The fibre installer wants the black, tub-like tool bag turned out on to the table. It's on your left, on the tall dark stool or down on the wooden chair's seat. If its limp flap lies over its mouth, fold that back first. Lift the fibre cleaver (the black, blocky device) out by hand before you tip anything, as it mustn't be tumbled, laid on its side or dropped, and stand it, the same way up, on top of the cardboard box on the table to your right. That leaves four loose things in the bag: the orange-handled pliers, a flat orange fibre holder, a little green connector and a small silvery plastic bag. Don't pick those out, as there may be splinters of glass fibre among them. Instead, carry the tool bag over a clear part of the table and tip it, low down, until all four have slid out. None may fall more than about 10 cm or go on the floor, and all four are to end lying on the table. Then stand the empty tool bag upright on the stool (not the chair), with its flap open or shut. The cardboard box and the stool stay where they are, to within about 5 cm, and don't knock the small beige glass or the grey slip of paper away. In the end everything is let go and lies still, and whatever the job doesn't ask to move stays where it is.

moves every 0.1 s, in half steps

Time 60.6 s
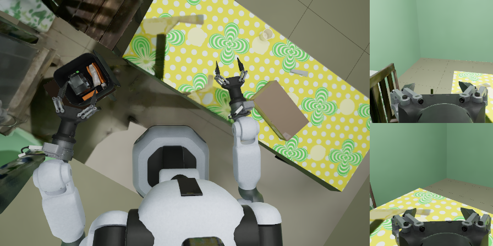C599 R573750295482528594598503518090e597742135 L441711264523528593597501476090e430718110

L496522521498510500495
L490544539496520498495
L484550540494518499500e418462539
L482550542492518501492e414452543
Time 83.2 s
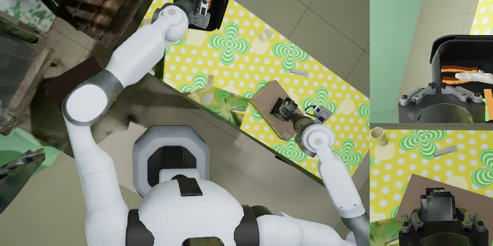C599 R642754242517594529587500450066e662660138 L549732358547557568495578438007e454662244

R533532488500506500490 L515504510520504498495
R525522493502504500490 L513508505516504500495
R516510498 L506502503510502499495
R504512502 L506502499510502499495e494522497
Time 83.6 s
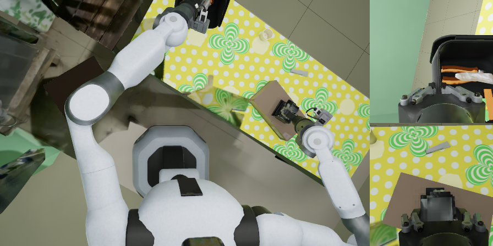C599 R647759240518594529585500448066e661659137 L551734359549550572494584446007e454666244

R501514506 L506502501514504498495
R498514504 L504502500514502497495
R499510506 L504500500512502497495
R499510508 L504502500510502499495
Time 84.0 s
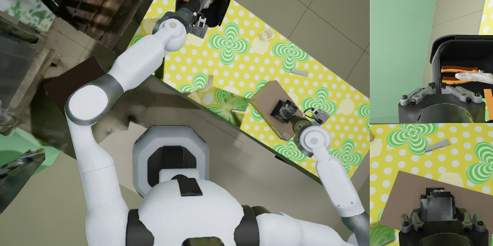C599 R647762240518594529585500447066e661659138 L552735359551543575495588453007e453670243

R499510508 L502502500510502499495
R499510506 L502502500512502499495
R499506506 L502502500510502499495
R496504504e503492512
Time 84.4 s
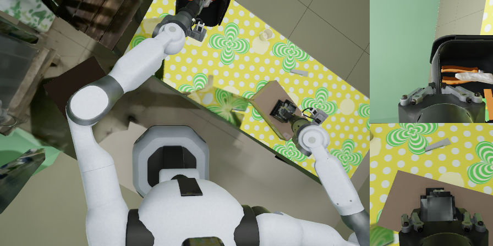C599 R647764240518594529585500447066e662658139 L552736358551539576495590457007e453672243

R496500504e501492510 L500496500
R496500504 L500494502
R496500504 L500494502
R496498504 L500494502
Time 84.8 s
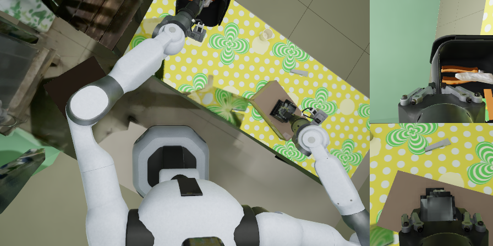C599 R647764240518594529585500447066e662657140 L552736358552538577495591458007e453672243

R496498504 L500496502
R496500504 L500496502
R496500502
R496498502
R496498504
R496500504
R496500502
R496498502
R496498502500500500525 L499512474516502498495
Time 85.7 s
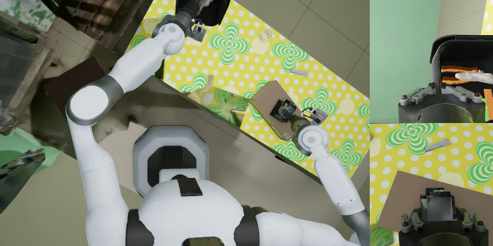C599 R647764240518594529585500447068e662657140 L552734358552535578495592462007e452673242

R496500502500500500525 L497522450532504497495
R496498504500500500519 L494552428532508495495
R498498502500500500506 L498556422530508495495
L497536452516504496495
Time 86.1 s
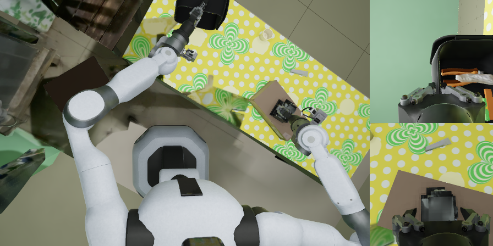C599 R647765240518594529585500447089e662657140 L551740347556514581498599484007e447683239

R495470494 L496530460514502497495e488546481
R490442485 L494516458524502495495e487554477
R491452491 L490526467514500497495
R489452491 L495518470510502497495
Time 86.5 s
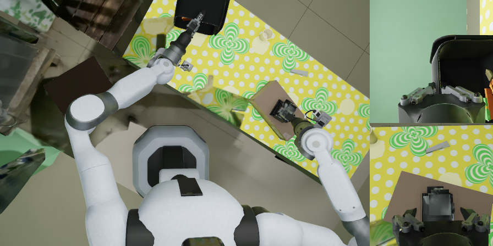C599 R645756238518594529585500447089e661657135 L550743340558502581500600497007e445691235

R488440481 L495500472518500496495
R491446491e491484473 L493506477512498499495
R489446491e491480477 L496512478508500499495
R488440481 L498500478514500497495
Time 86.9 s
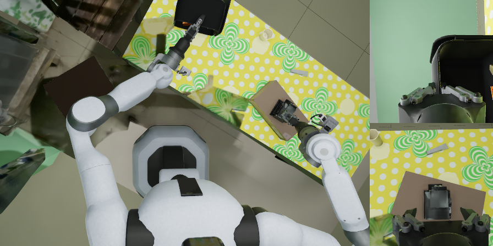C599 R643745234518594529585500447089e659655130 L549742335558492581502600508007e445695234

R490444485 L494504483512500499495
R495470494 L498508480510500499495
R498490500 L498500478514500497495
Re500484500 L498504480514500497495
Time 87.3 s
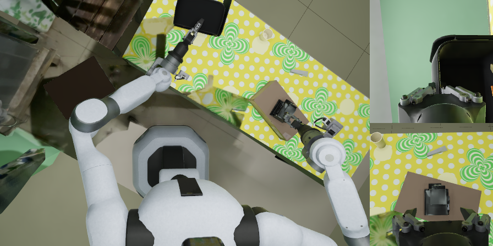C599 R642740233518594529585500447089e658655126 L548742332558483580504598517007e446699232

Re498482502 L498506484514500498495
L499506492514498498495e516536484
L500506496514498497495e522538484
L499504510513498495495
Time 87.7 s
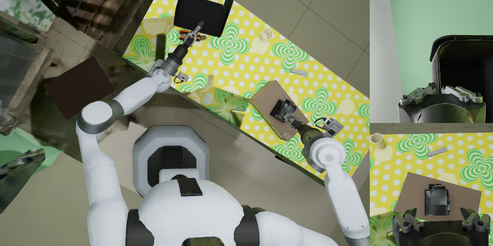C599 R642740233518594529585500447089e658653127 L548742330558473577507596528007e450705230

L502506522516498496495
L504502536514498498495
L504502540512498499495
Re498482502 L500498534510498499495
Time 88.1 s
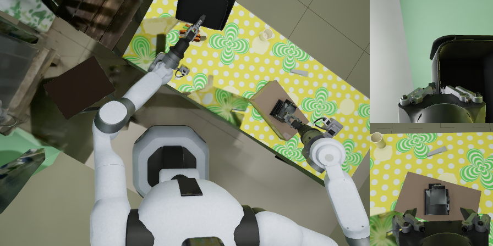C599 R642740233518594529585500447089e658653127 L550740336557464574509592538007e461709230

Re498480502 L499498526506498501495
L498494520
L500490516502498500495
L503490512e513510495
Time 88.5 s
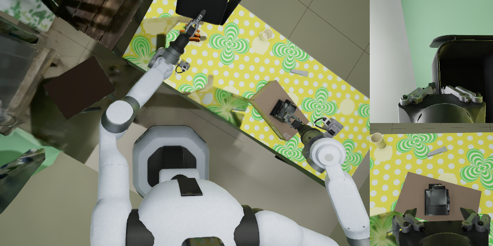C599 R642740233518594529585500447089e657651127 L550738340557462573508591540007e466710230

L503492510502498498495e513510495
L497496512
L501498512502500500495
Re498482502 L503498508
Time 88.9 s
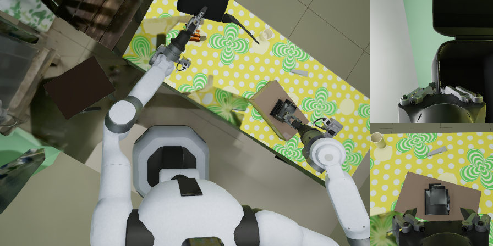C599 R642740233518594529585500447089e657650127 L551736342556460572510590542007e468710229

Re498482502 L500502504
L500504500
L502506500
L502506500
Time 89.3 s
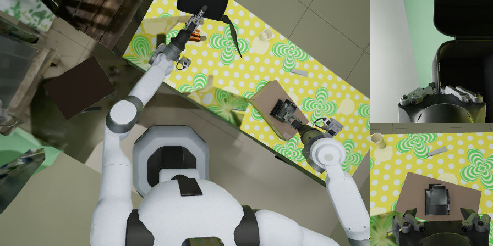C599 R642740233518594529585500447089e657649128 L550736343556460572509590542007e469710230

L502506498
L502506498
L500506498
L498504500
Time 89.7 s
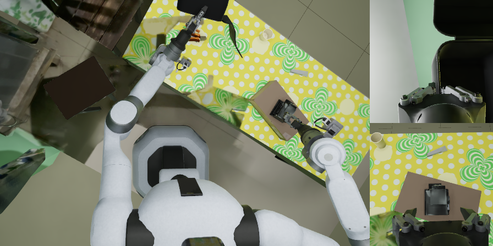C599 R642740233518594529585500447089e657648128 L551736343556460572509590542007e469711229

hold
hold
hold
hold
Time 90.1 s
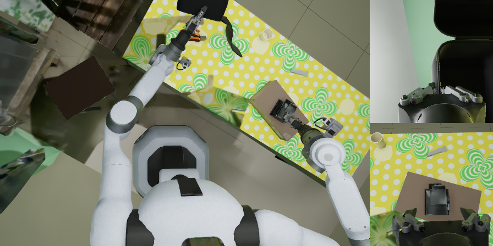C599 R642740233518594529585500447089e657648128 L551737343556461573509590542007e469711229

hold
hold
hold
hold
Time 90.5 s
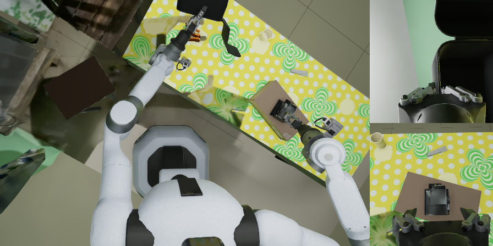C599 R642740233518594529585500447089e657648128 L551737343556461573509590542007e469711229

hold
hold
hold
hold
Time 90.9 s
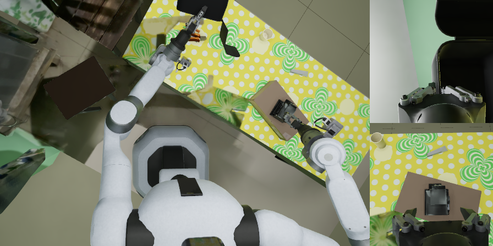C599 R642740233518594529585500447089e657648128 L551737343556461573509590542007e469711229

hold
hold
hold
hold
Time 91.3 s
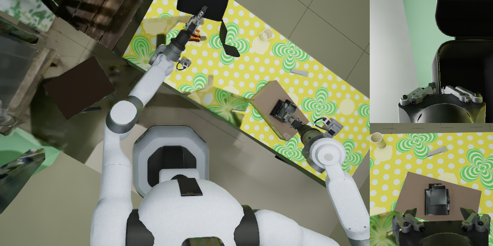C599 R642740233518594529585500447089e657648128 L551737343556461573509590542007e469711229

hold
hold
hold
hold
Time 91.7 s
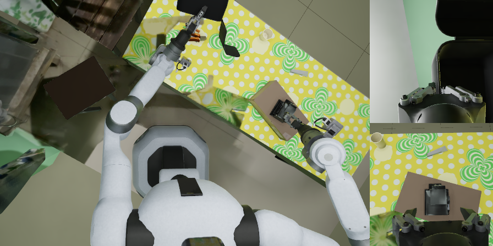C599 R642740233518594529585500447089e657648128 L551737343556461573509590542007e469711229

hold
hold
hold
hold
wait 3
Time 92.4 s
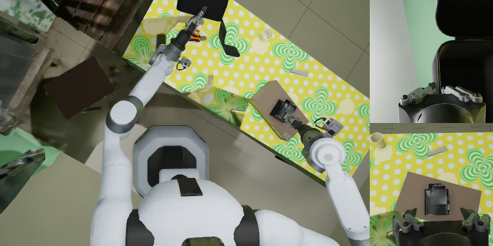C599 R642740233518594529585500447089e657648128 L551737343556461573509590542007e467710230

L498482500492498501494
L496464500484498504494
L493442495478502502495
L495438488476502501495
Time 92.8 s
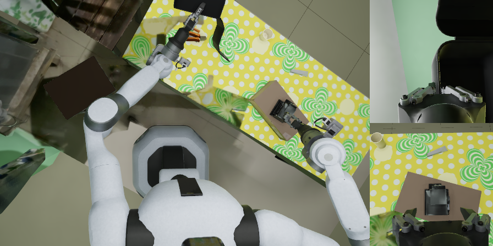C599 R642740233518594529585500447089e657648128 L547732344555473579505595529007e452701232

L480442482474500501495
L468448481470498503494
L456454483470498503495
L456460481472498501495e419454477
